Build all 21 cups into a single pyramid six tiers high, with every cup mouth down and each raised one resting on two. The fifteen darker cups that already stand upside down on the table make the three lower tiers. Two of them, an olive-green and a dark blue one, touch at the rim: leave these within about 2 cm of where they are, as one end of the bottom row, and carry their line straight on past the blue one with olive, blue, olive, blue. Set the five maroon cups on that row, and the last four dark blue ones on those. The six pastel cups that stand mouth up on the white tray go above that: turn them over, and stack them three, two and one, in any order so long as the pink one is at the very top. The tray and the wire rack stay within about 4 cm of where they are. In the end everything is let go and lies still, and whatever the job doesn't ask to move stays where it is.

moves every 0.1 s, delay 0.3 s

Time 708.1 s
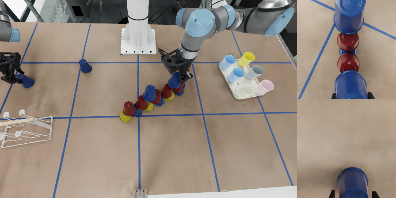C566 R318688365500600500514500401066 L543648347500600500452500588055

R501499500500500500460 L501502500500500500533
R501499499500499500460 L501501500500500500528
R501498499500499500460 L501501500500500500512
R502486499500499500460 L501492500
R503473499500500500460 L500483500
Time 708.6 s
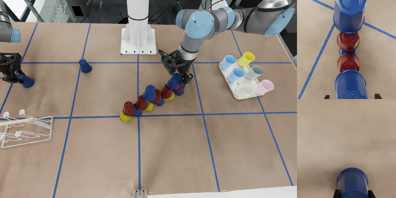C566 R318688365500600500514500401054 L544650347500600500452500588082

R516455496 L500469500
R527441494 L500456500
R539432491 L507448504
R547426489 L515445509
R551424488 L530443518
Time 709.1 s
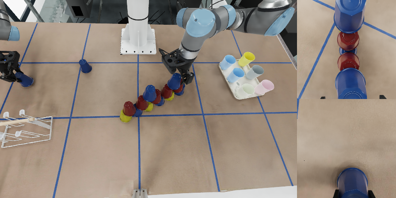C566 R320683364500600500515500401054 L544647347500600500452500588087

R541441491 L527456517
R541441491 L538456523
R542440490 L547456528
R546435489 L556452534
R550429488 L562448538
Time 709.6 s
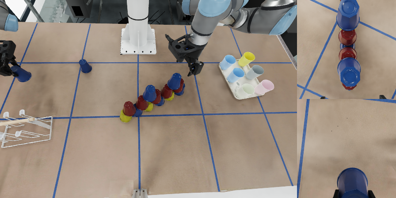C566 R332662361499600500514500401054 L549632350500600500452500588087

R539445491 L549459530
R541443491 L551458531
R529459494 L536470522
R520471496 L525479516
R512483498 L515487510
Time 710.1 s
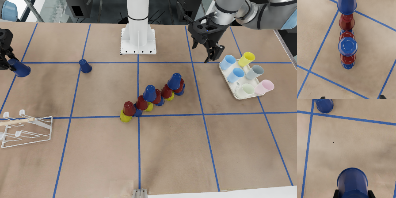C566 R345644357499600500514500401054 L565619359500600500452500588087

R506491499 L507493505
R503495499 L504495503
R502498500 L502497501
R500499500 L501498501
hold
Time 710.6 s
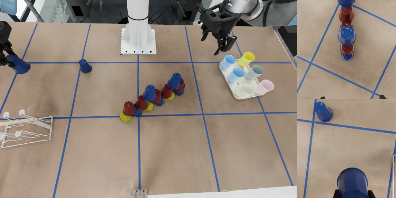C566 R351636356500600500514500401054 L572613364500600500452500588087

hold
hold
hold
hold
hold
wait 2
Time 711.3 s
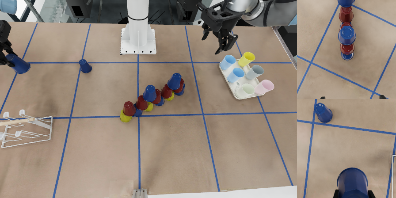C566 R352635356500600500515500401054 L573612364500600500452500588087

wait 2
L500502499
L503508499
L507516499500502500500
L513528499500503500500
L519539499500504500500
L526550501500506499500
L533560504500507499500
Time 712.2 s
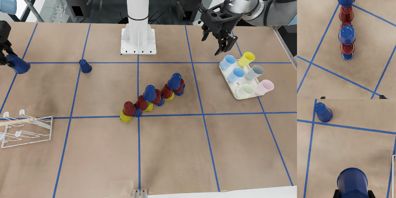C566 R351635356500600500514500401054 L573615364500600500453500588087

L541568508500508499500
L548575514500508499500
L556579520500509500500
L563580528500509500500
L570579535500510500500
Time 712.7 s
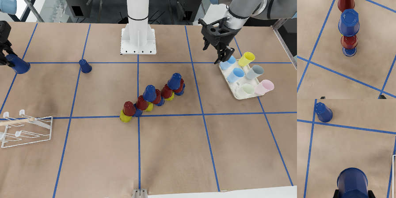C566 R351635356500600500514500401054 L581629364500600500458500591087

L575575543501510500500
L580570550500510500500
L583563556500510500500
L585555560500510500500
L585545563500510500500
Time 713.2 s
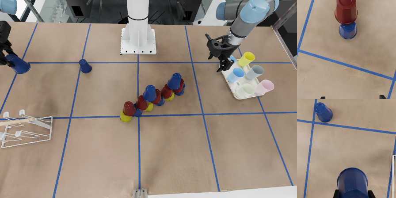C566 R351635356500600500514500401054 L600653372500600500467500594087

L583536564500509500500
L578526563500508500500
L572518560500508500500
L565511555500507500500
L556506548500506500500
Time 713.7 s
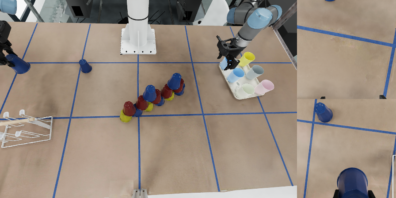C566 R351635356500600500514500401054 L625670389500600500477500597087

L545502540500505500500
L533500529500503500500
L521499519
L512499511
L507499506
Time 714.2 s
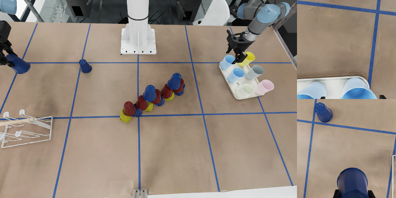C566 R351635356500600500514500401054 L644674404500600500483500599087

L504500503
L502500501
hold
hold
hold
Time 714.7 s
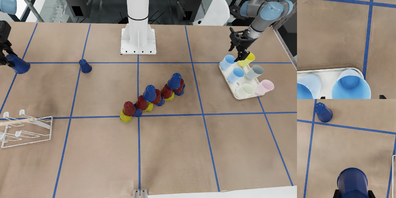C566 R351635356500600500514500401054 L648673408500600500485500599087

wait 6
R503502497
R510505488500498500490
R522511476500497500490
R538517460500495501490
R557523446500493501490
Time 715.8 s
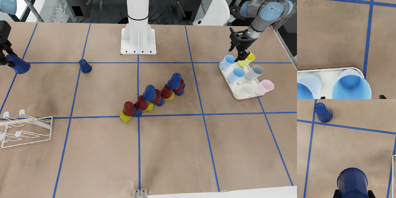C566 R352635356500600500515500401054 L648673408500600500484500599087

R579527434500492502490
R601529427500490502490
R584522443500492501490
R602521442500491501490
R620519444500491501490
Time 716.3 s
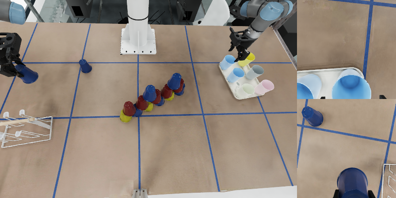C566 R364641343499600500520500402054 L648673408500600500484500599087

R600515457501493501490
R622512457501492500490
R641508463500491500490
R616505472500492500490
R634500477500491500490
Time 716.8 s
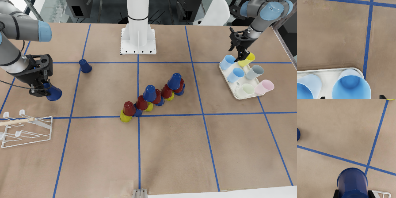C566 R395647324498600500529501404054 L648673408500600500485500599087

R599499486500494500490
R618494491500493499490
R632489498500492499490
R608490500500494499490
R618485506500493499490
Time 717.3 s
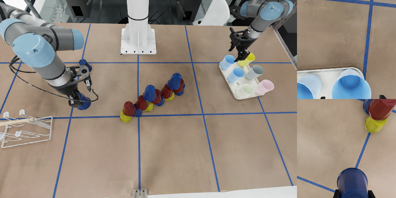C566 R431648315498600500537501407054 L648673408500600500485500599087

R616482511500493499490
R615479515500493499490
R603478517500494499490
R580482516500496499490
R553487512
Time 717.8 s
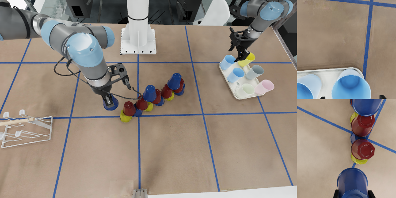C566 R466645314499600500544500410054 L648673408500600500485500599087

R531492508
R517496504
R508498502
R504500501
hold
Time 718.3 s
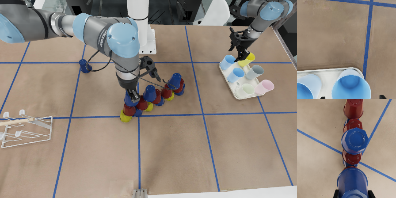C566 R488640318500600500547500412054 L648673408500600500485500599087

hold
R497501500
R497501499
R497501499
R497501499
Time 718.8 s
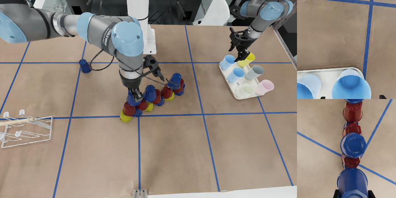C566 R490640318500600500547500412054 L648673408500600500485500599087

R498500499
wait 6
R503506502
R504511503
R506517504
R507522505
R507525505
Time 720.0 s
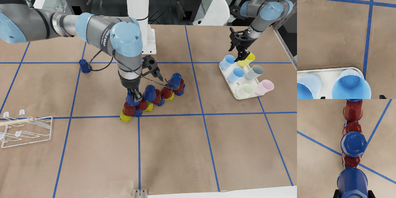C566 R489640318500600500547500412054 L648673408500600500485500599087

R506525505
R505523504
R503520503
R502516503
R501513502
